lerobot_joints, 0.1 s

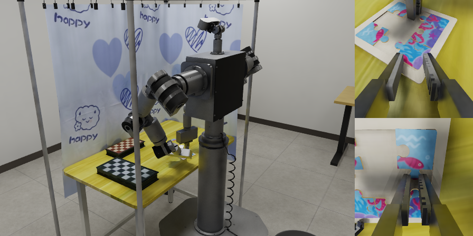R joints 143 -97 -19 75 57 -70 -73, 256 -119 14, -1 0 -100, -23 -97 0, 8. L joints -130 -102 -108 -54 52 41 -146, 227 -34 18, 26 -75 -61, -94 -33 0, 20. Camera -761 1381 901, 55 -76 -34, -81 -59 0
{"right_j1.pos": 143.5, "right_j2.pos": -96.7, "right_j3.pos": -18.8, "right_j4.pos": 74.8, "right_j5.pos": 56.7, "right_j6.pos": -69.8, "right_j7.pos": -73.0, "right_grip.pos": 10, "left_j1.pos": -129.6, "left_j2.pos": -101.6, "left_j3.pos": -108.5, "left_j4.pos": -54.2, "left_j5.pos": 51.6, "left_j6.pos": 41.4, "left_j7.pos": -146.4, "left_grip.pos": 25}

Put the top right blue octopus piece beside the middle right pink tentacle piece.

{"right_j1.pos": 143.9, "right_j2.pos": -96.3, "right_j3.pos": -18.4, "right_j4.pos": 75.7, "right_j5.pos": 56.9, "right_j6.pos": -70.3, "right_j7.pos": -72.8, "right_grip.pos": 7, "left_j1.pos": -129.6, "left_j2.pos": -101.7, "left_j3.pos": -108.3, "left_j4.pos": -54.4, "left_j5.pos": 50.5, "left_j6.pos": 41.2, "left_j7.pos": -145.6, "left_grip.pos": 26}
